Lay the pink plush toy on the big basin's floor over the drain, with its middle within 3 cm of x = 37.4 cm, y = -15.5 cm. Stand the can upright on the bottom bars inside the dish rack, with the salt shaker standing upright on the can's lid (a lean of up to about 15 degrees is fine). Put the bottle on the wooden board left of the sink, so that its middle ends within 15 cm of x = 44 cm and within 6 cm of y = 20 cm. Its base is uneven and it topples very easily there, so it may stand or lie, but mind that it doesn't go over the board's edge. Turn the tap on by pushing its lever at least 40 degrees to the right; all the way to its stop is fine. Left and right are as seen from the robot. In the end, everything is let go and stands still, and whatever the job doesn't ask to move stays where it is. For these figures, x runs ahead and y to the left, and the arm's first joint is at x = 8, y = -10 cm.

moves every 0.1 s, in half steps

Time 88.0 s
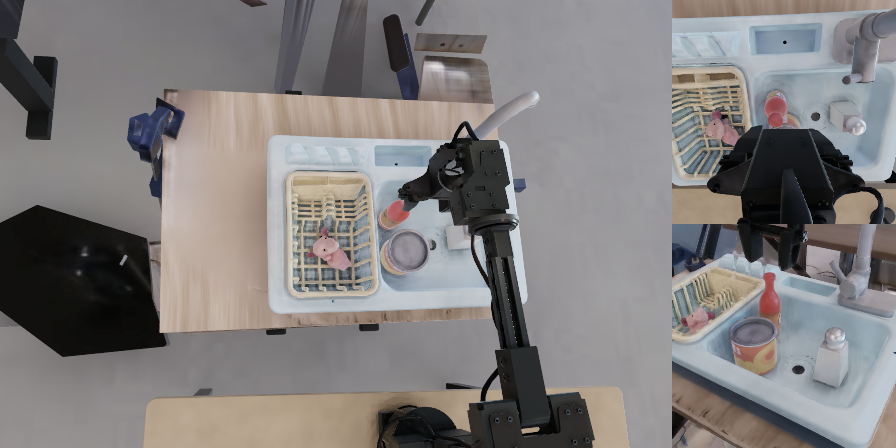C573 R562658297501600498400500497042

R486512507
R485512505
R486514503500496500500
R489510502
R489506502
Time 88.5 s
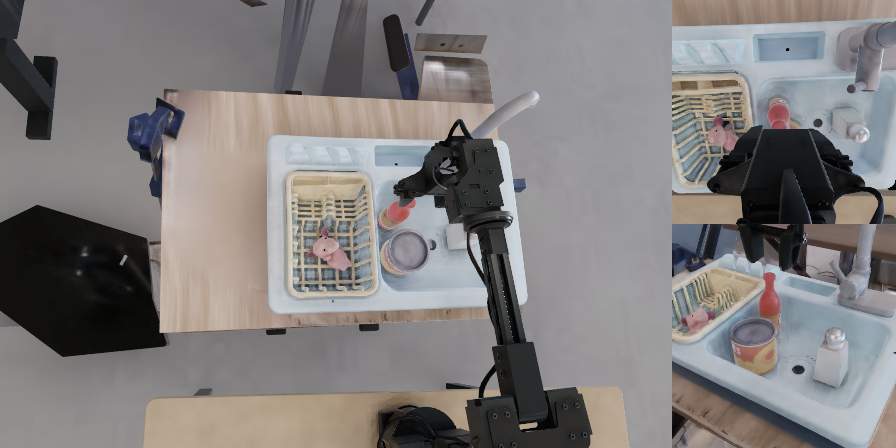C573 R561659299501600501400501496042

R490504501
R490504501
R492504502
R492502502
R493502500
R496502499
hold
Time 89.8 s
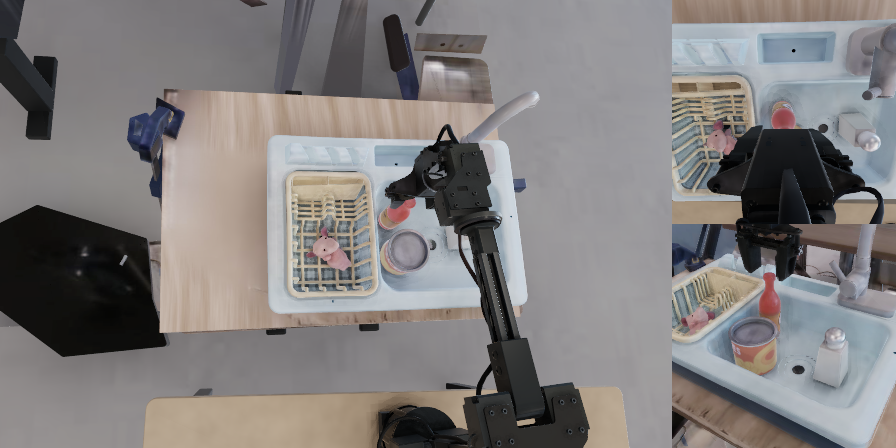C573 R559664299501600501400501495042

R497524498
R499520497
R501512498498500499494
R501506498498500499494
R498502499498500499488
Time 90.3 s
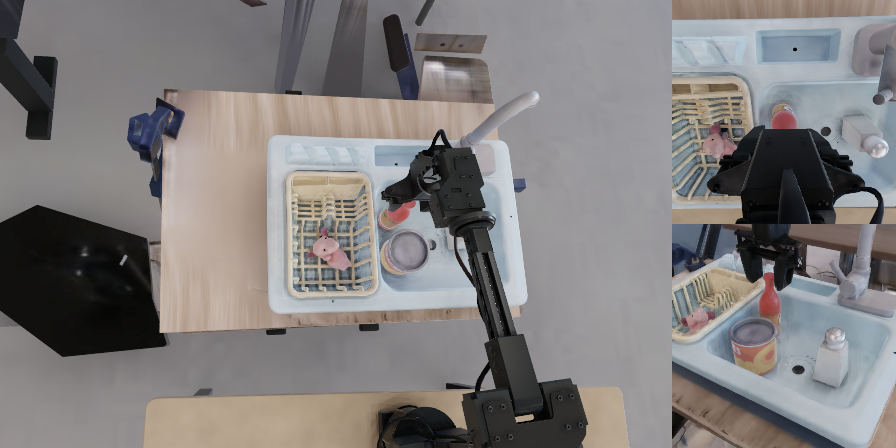C573 R559667299501600501400501495035

R498502499500500500488
R501502498500500500488
R501500498500500500488
R500500500500500500488
R502498501500500500489
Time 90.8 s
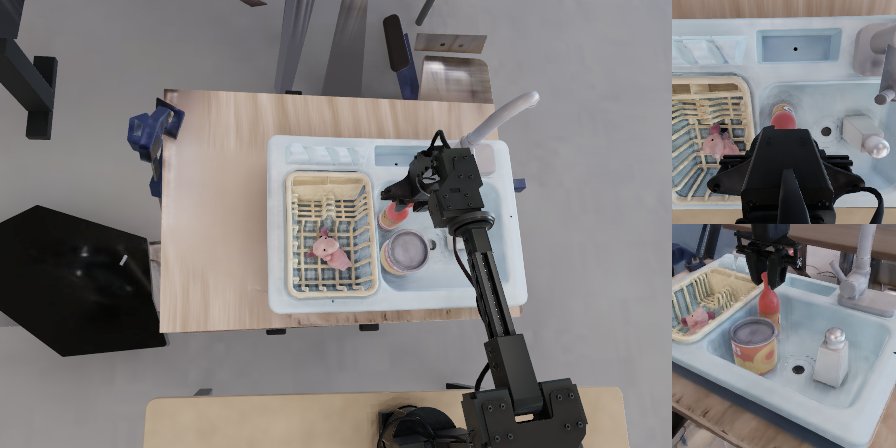C573 R558667299501600501400501495017

R500500500500500500491
R500500500500500500491
R500500500500500500494
R500500500500500500504
R499474502503500499500
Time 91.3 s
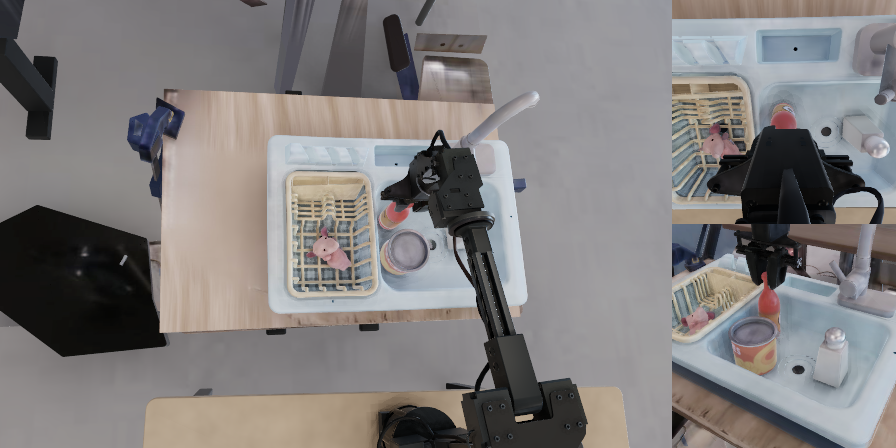C573 R559667299501600500400501495016

R499446504506500502500
R499450502
R499464502
R500478500
R500488500
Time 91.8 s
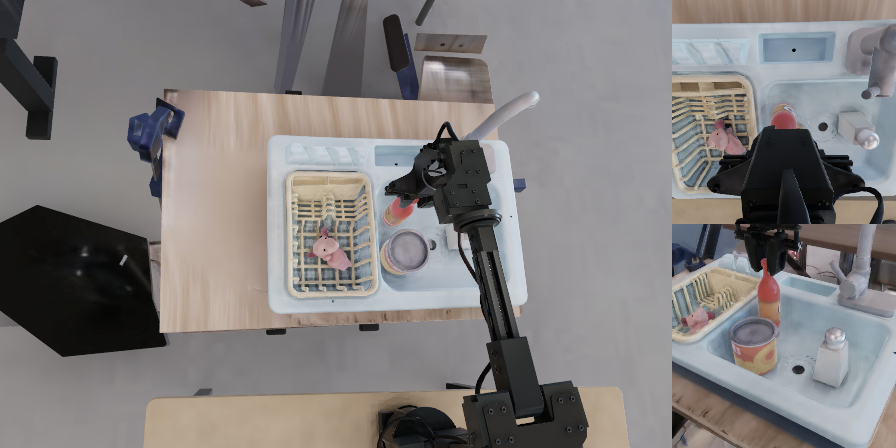C573 R559662299501600500400501495016

R500492500
R500492500
R498492499
R500492500
R500496500
hold
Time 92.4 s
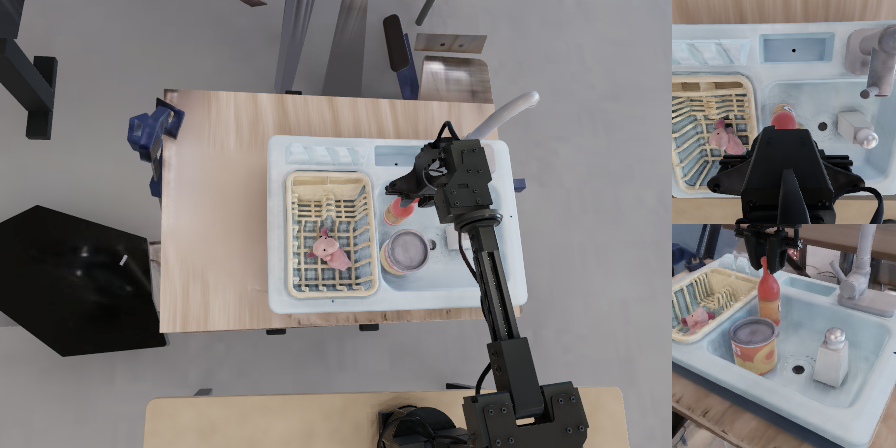C573 R559662299501600500400501495016

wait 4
R498480499
R498462499
R489452502498500499500
R477450502
R456454502510500499500
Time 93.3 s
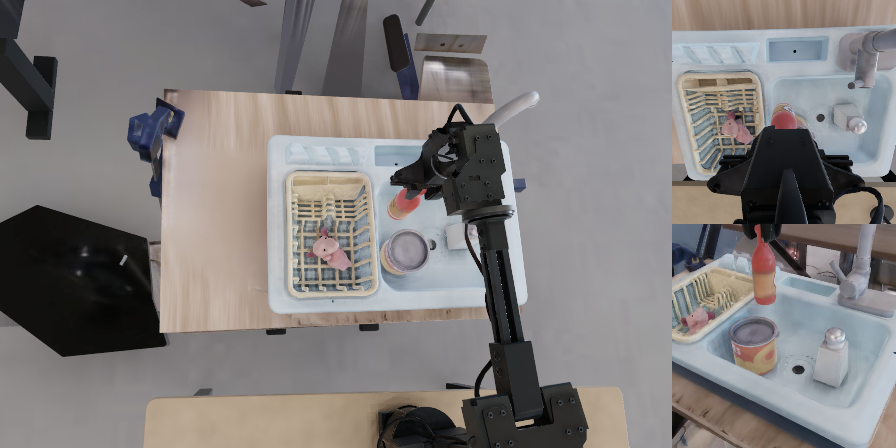C573 R556650299501600501400501496016

R442458501521498501500
R432478494521496501500
R431494493520498499500
R428506494519496500500
R425510494517496499500
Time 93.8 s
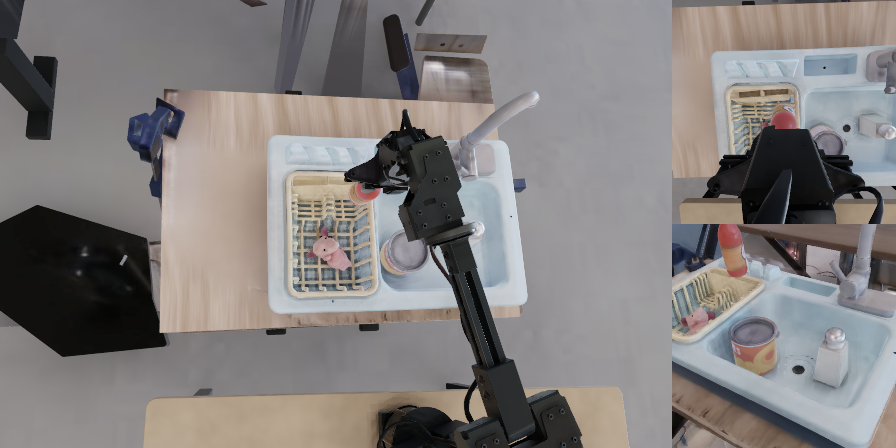C573 R540646299500598518400501497016

R427518495514496497500
R423524497514494497500
R423520497516496498500
R423510497519496500500
R424506496519496500500
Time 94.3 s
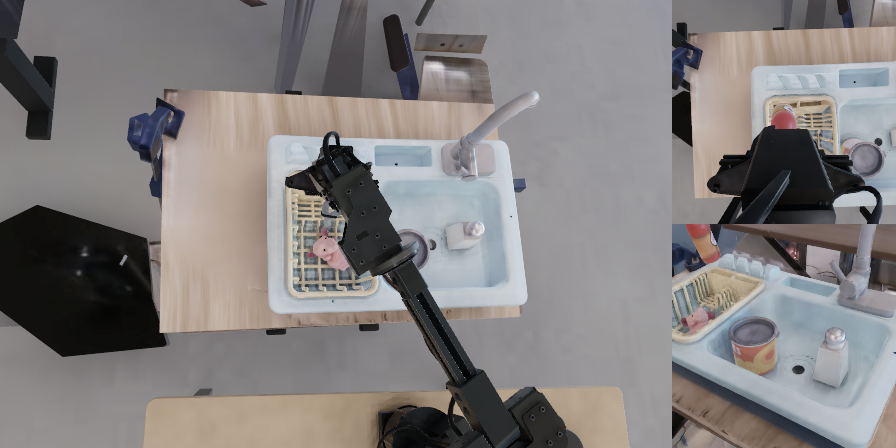C573 R523646299500594534400501498016

R421508496519496500500
R422512495516494501500
R421516494514494500500
R424512496519496500500
R422512495519496500500
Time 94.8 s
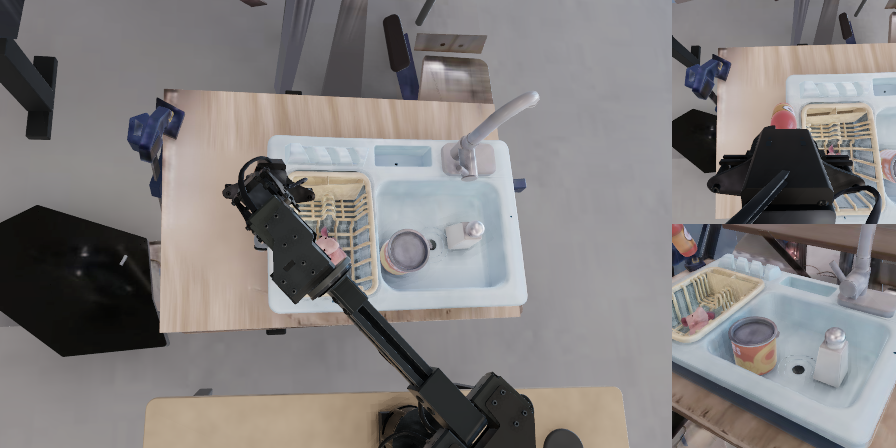C573 R506649298501588547400502498016

R422522495520496499500
R422528495522496500500
R439550491513494499500
R450566489505494496500
R474548492
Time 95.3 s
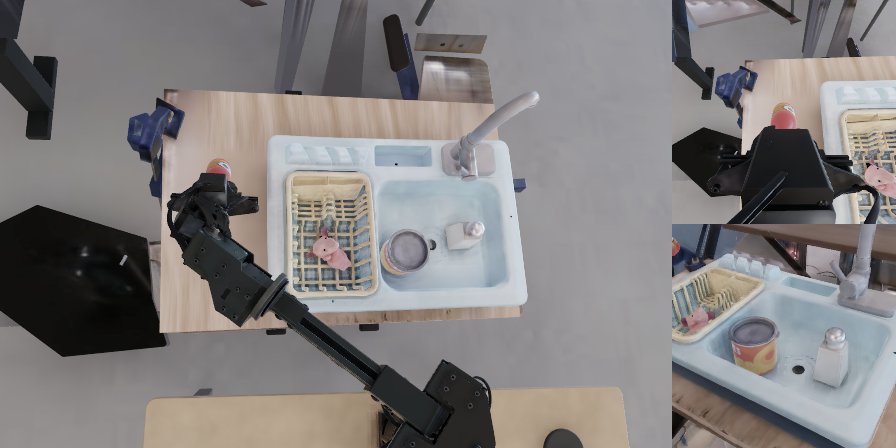C573 R492654298499581558400501497016

R486554496
R494568498
R498576499
R501576498
R501566496
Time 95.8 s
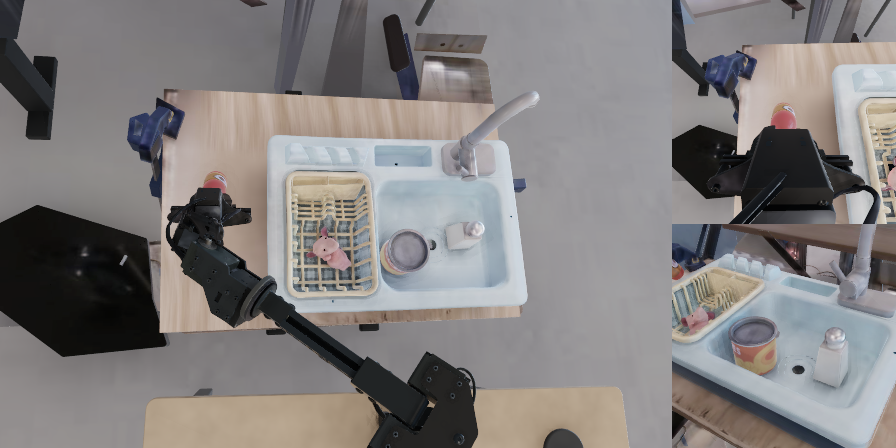C573 R491668298499581558400501497016

R499558490
R500546478500498500500
R499532466
R496536462
R497546465
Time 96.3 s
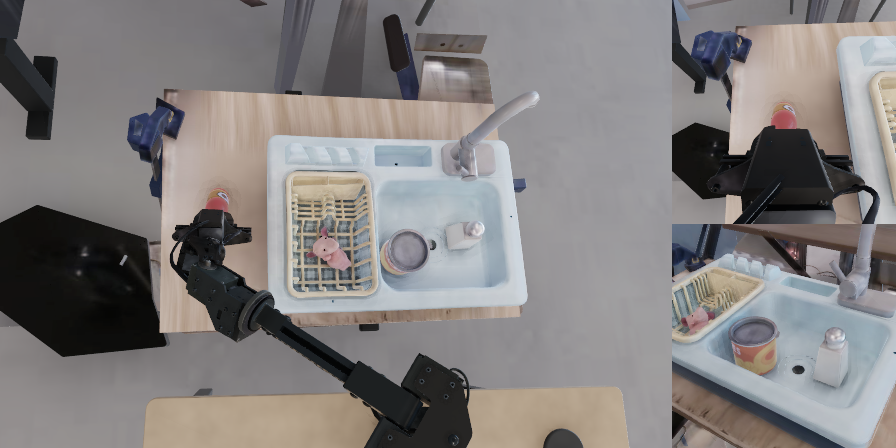C573 R491677294500581559400501498016

R500556467
R499558468496496495500
R502552475493496493500
R505554482493498496500
R506558483494498494500
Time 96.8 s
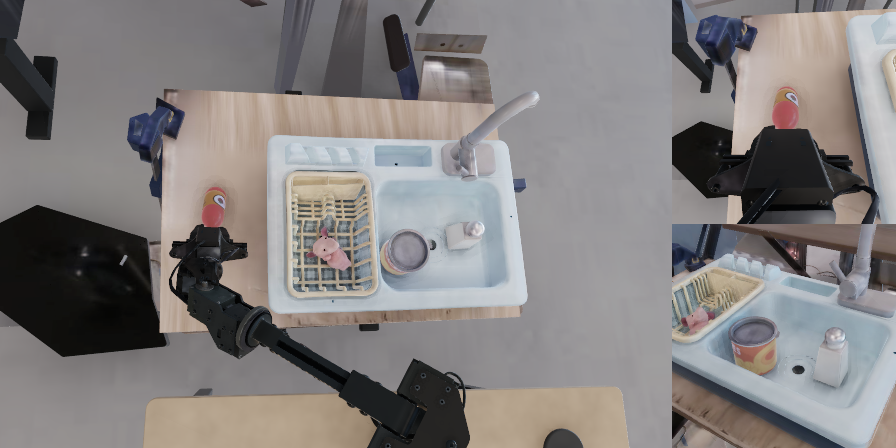C573 R489683289497580560400499496017

R510552485494498494500
R508546488494498494500
R507540490496498495500
R505538492
R505530492
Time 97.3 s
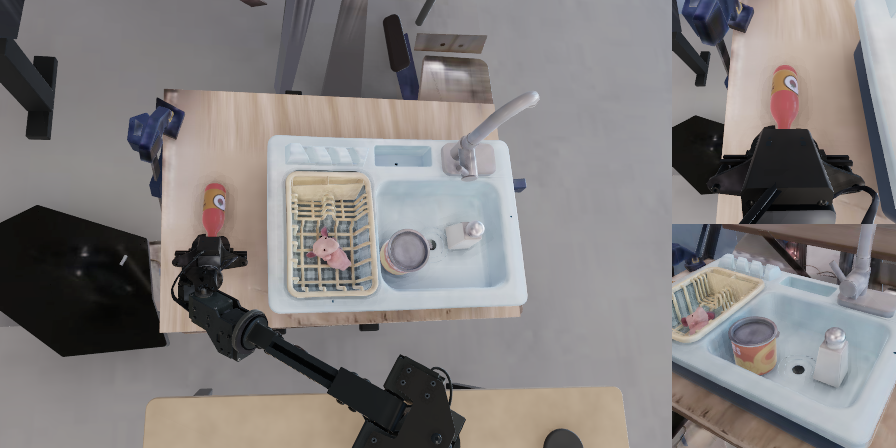C573 R490689288498580559400500496017

R507530493
R507532493
R507534493
R507528493
R506522494497500498514
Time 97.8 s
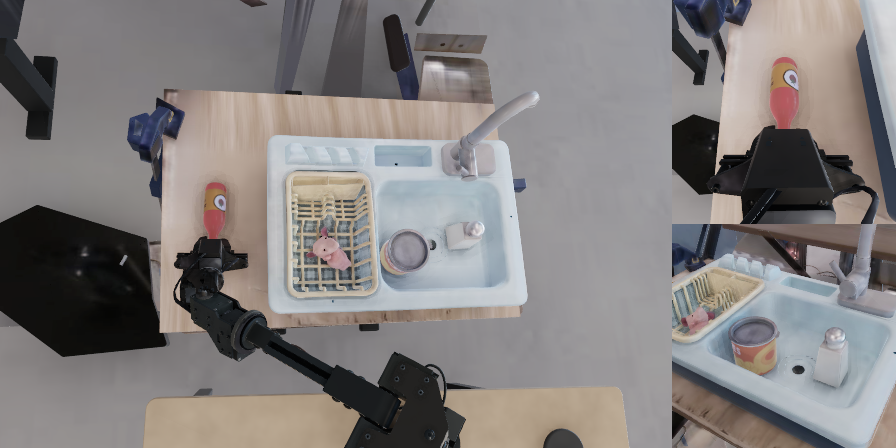C573 R490692287498581559400501496018

R506520494497500498513
R505516496497498498509
R502512497
R502510497
R502508497
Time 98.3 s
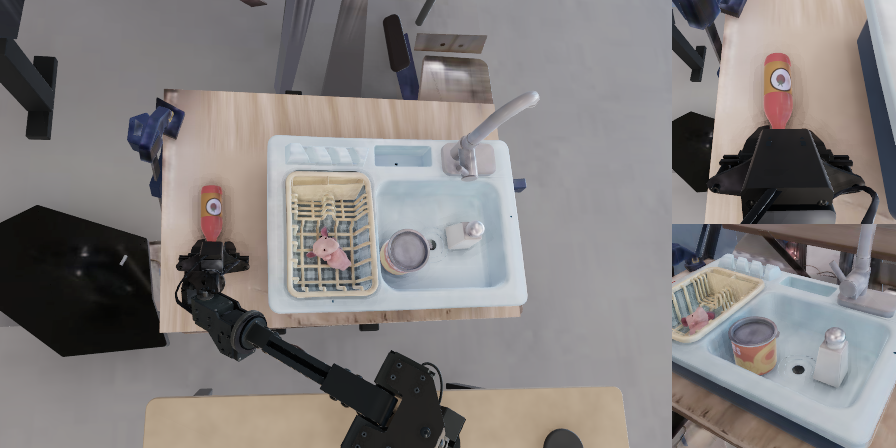C573 R490694287499581558400501496028

R501504498
hold
hold
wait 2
R500470507496500502500
R502442516492500505500
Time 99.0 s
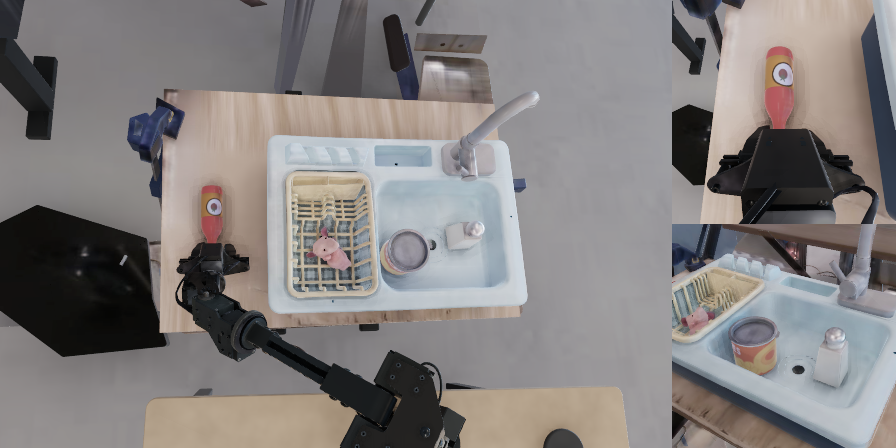C573 R491695285499584555400504492028

R501424513490504505500
R502414508488506504500
R512416508485506505500
R521422504482504502500
R543438504480504501500
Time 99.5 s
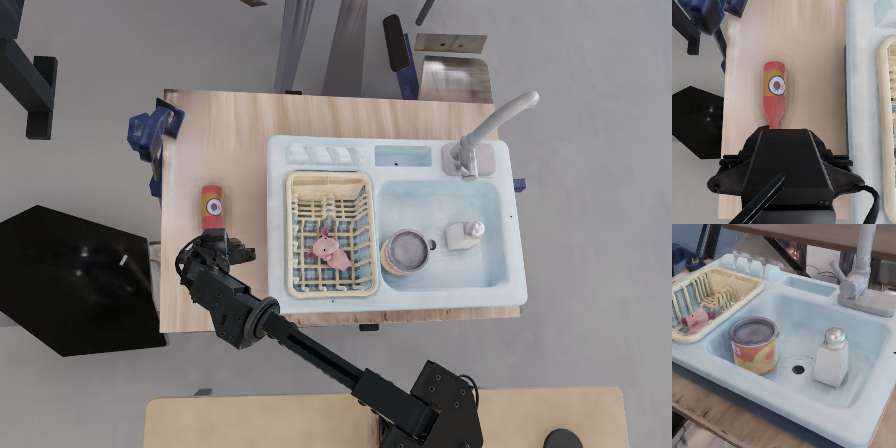C573 R493680285500590543400504492028

R557450504478504500500
R569466504478506500506
R573474505482506502505
R576482504483506501505
R577490503483504501500
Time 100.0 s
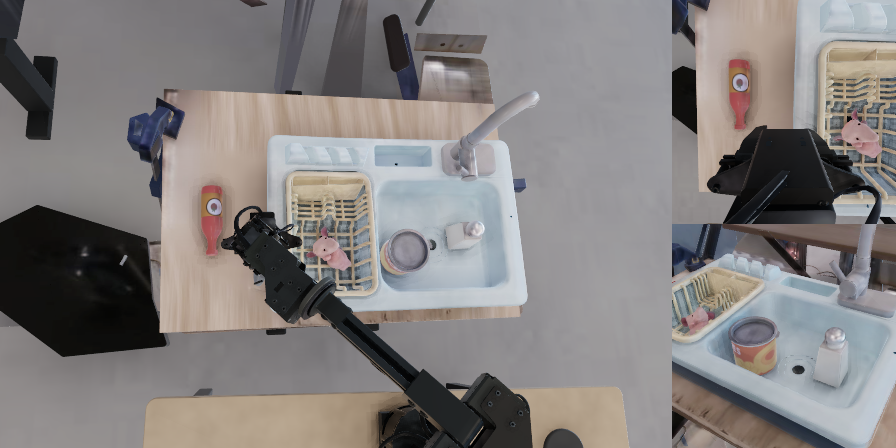C573 R507672286499596527400502492033

R577492503483504501500
R577490503482506498500
R574492500481506500506
R567496500483504501506
R549496498486504500500
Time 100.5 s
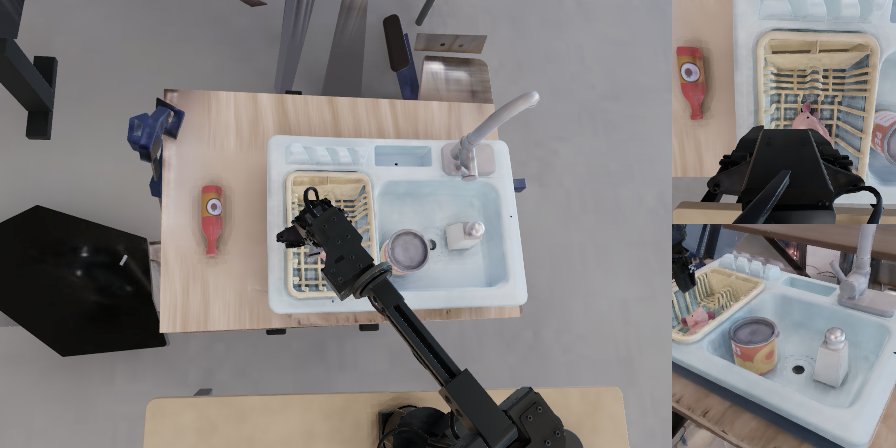C573 R525672286501599512400502492039

R539500499488504500500
R532506499490504501500
R530508498490504501500
R525506498490502501500
R519504496493502500500
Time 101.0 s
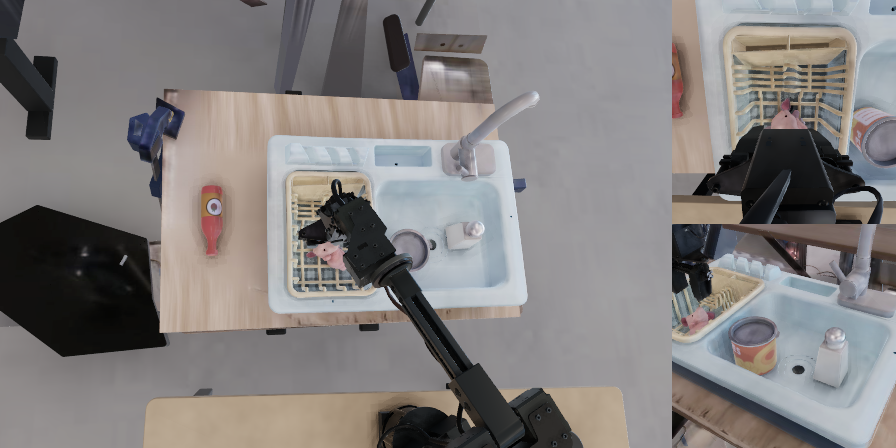C573 R532674286501600505400501493039

R512506496493502500500
R508510498493502500500
R506512499
R506514499
R504510498496500499500
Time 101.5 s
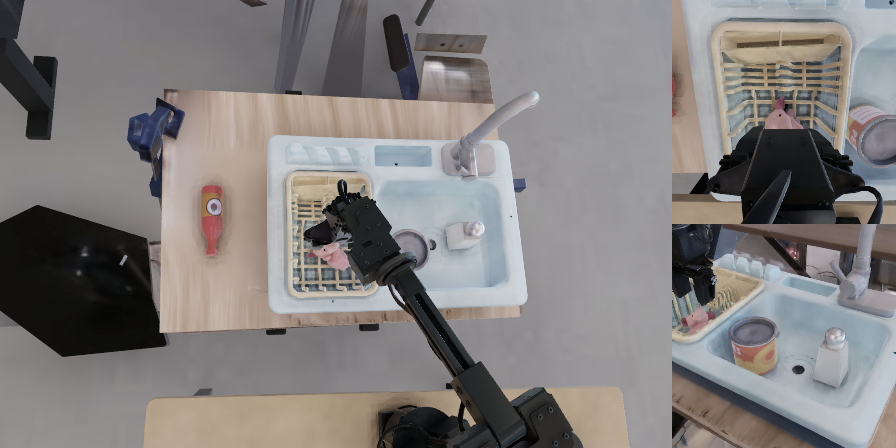C573 R533675286501600503400502494039

R504506498
hold
hold
hold
R503512499498502503500
R503526499
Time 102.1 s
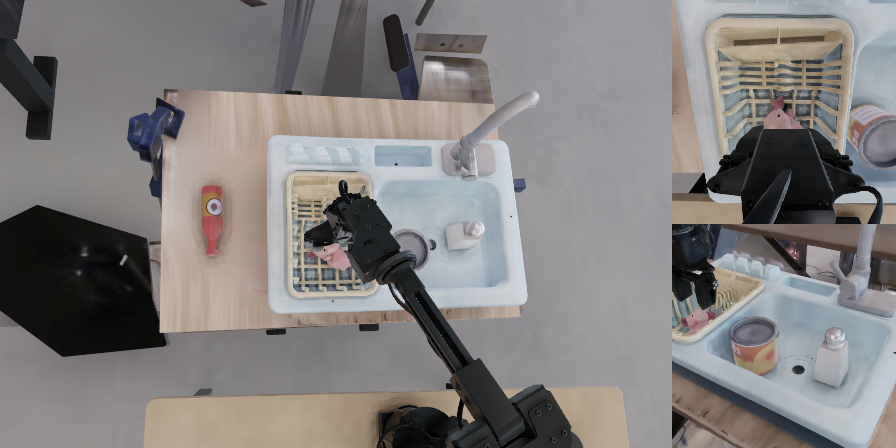C573 R534676286501600501400501494039

R502532501
R500530500
R500526500
R501524498
R501514498497500501494
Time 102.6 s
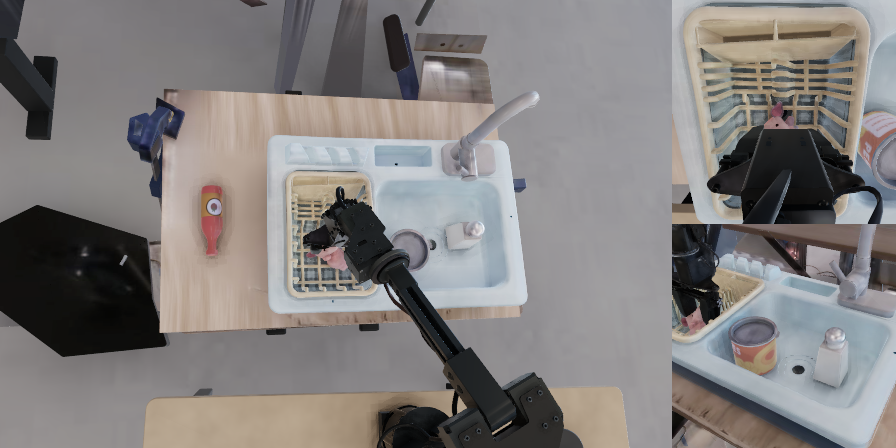C573 R534683286501600501400501494039

R500504500499502502494
R500500500500502500488
R499500502500500500488
R499500502500500500488
R500500500500500500488
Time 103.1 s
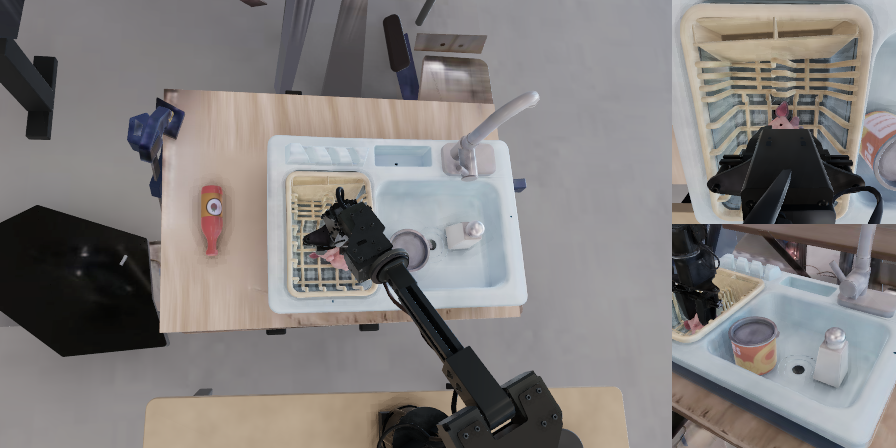C573 R534684286500600500400500494023

R500500500500502500488
R499498502500500500488
R499498502500500500489
R500500500500500500489
R500500500500500500494
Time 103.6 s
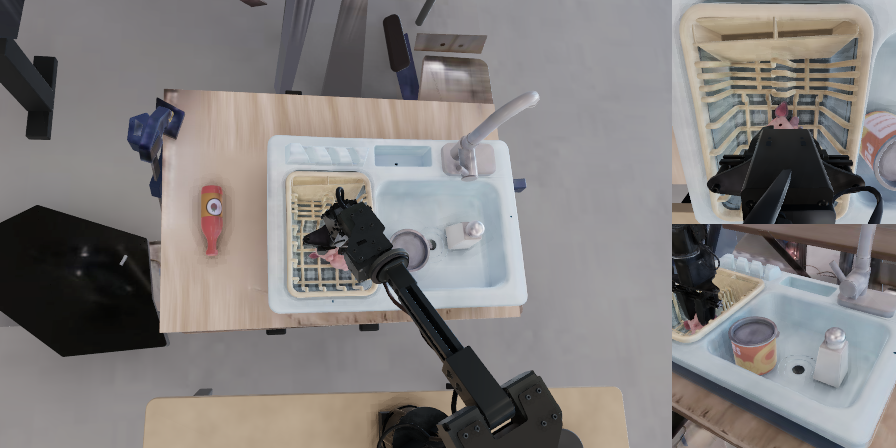C573 R534684286500600500400500494020

R500500500500500500494
R497474505503500502494
R497450508505500503504
R498452503
R498462503
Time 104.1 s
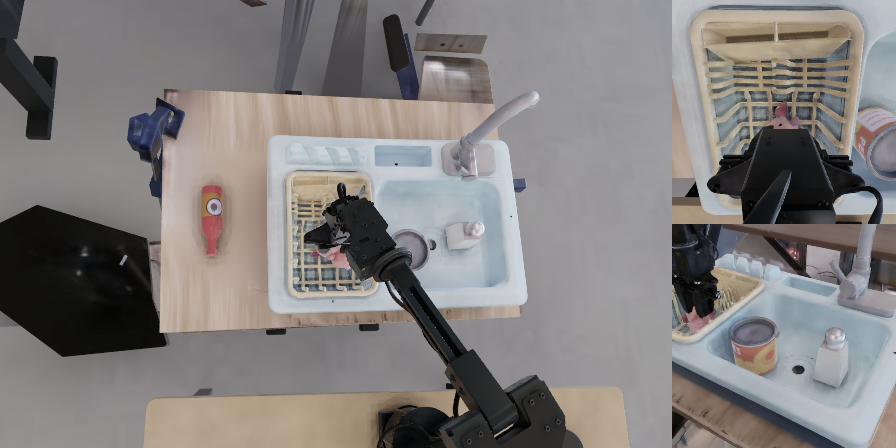C573 R534680286501600499400501494020

R499478502
R497488501
R497492501
R500494500
R500494500
R498494499
R500496500
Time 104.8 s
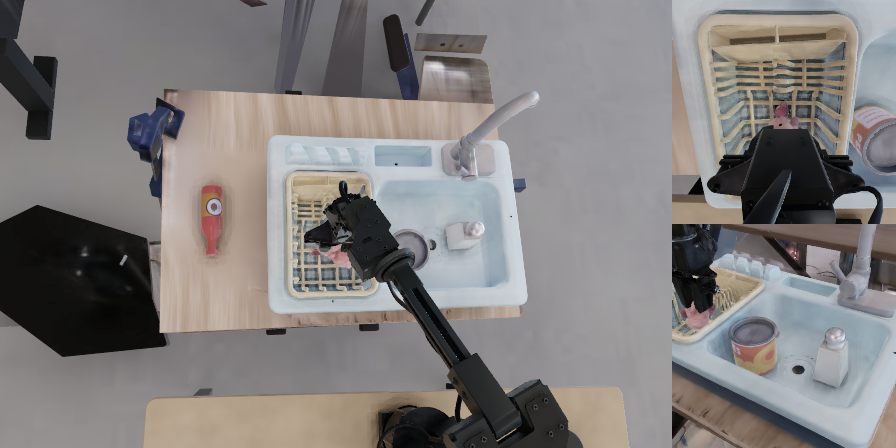C573 R534678286500600500400500494020

hold
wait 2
R504480501500508500500
R506460502500514500500
R522446507502520501500
R537446510502526501500
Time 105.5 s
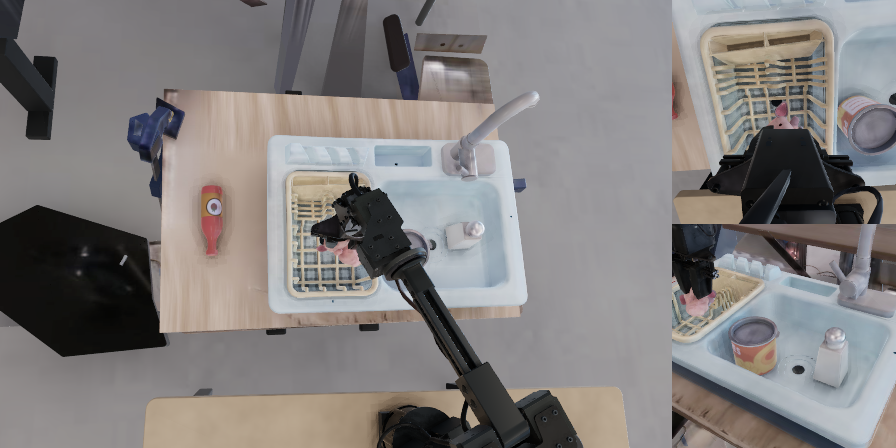C573 R536670286500600499400500504020

R552460515502530501500
R563472517503530499500
R570482517501528498500
R570488517500526500500
R572496518498524499500
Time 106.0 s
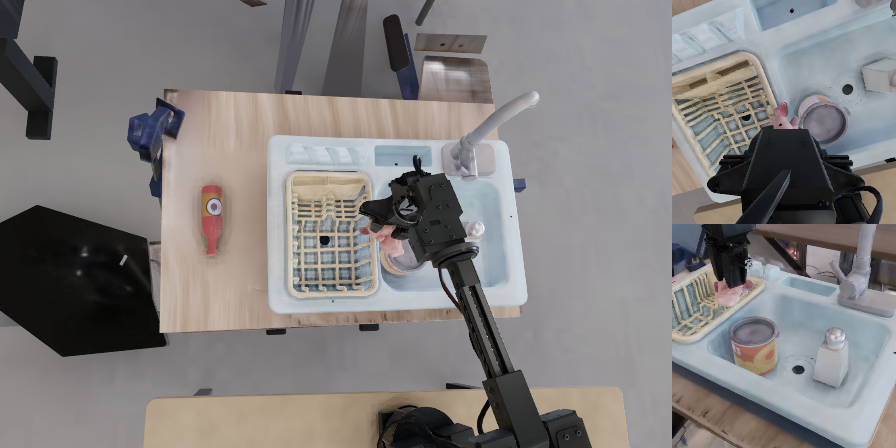C573 R550665289500600500403500526020

R573502519498524499500
R572502518498524499500
R572502518497526501500
R571512520500530500500
R571522520500532500500
